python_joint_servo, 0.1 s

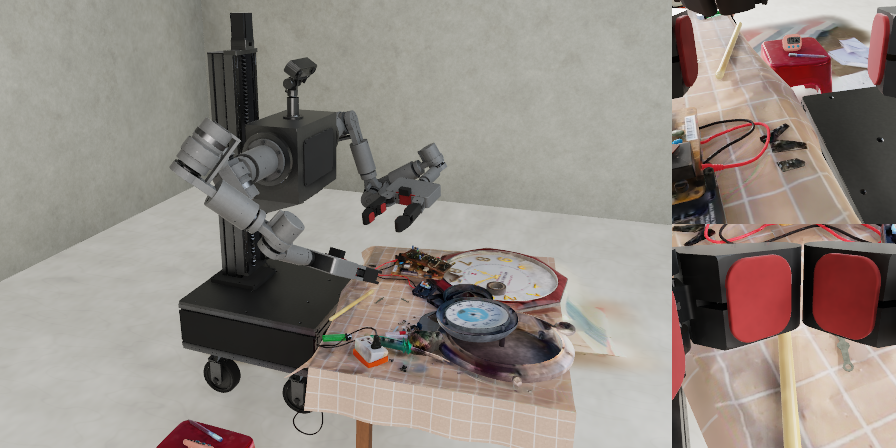R joints 35 30 -69 -108 16 -34 58, 406 -210 86, 27 84 -46, 95 -30 1, 1. L joints -106 -83 88 -105 -93 106 60, 367 72 150, -22 -95 -21, -97 23 -5, 106. Torso joints 218. Base. Camera 955 -1812 861, -35 87 -34, 93 37 0
right.servo_j([0.611, 0.516, -1.198, -1.877, 0.280, -0.593, 1.019])
right.gripper.move(0.001)
left.servo_j([-1.854, -1.444, 1.544, -1.841, -1.631, 1.856, 1.048])
left.gripper.move(0.106)
torso.move(0.218)
base.move(0.000, 0.000, 0.000)

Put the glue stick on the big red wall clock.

right.servo_j([0.650, 0.539, -1.234, -1.866, 0.271, -0.613, 1.042])
right.gripper.move(0.046)
